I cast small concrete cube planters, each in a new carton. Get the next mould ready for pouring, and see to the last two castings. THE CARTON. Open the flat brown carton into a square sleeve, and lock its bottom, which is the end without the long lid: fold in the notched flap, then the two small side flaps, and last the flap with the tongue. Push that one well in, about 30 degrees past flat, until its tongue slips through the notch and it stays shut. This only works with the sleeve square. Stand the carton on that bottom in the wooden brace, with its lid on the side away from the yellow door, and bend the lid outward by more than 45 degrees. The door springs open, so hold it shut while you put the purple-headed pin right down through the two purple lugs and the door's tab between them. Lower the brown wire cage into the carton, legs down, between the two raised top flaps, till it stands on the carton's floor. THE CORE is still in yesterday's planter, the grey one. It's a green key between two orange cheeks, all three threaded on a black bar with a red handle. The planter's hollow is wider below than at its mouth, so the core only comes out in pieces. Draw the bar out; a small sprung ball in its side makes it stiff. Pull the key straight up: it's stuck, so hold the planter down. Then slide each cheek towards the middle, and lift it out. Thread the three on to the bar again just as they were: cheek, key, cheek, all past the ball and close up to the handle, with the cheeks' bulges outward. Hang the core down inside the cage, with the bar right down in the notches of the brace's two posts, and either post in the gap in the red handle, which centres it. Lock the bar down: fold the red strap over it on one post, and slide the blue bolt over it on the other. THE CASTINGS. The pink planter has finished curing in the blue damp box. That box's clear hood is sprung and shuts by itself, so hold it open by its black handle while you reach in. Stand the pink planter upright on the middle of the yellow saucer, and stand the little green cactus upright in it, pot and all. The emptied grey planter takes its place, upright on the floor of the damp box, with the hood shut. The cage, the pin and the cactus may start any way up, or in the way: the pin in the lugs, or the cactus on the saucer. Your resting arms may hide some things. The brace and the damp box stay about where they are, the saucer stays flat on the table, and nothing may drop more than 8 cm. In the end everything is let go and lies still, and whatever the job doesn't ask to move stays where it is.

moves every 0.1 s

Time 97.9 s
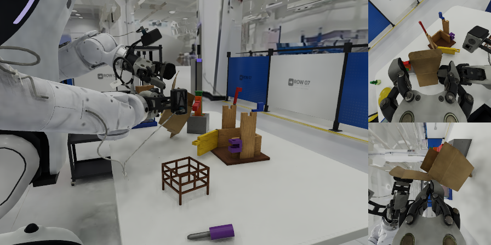C514 R484530444538500592502600499000e430505314 L494515439589540480466533412095e362515470

hold
L506502499
L510504498
L510504498
L506501498
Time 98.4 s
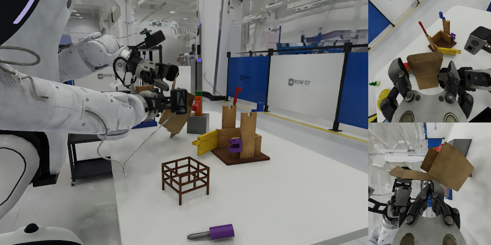C514 R484530444538500592502600499000e430505314 L497516438589540480466533412095e364515469

L506501498
L507501498
L507502498
L507502498
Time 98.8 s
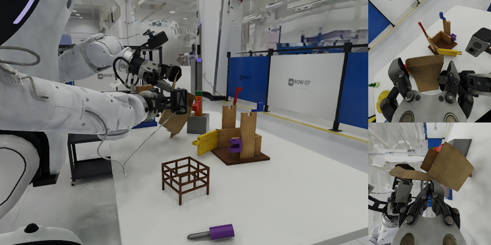C514 R484530444538500592502600499000e430505314 L499517438589540480466533412095e366515469

L506502498
L504500498500500499494
L502499499500500499494
L500500499500500500488
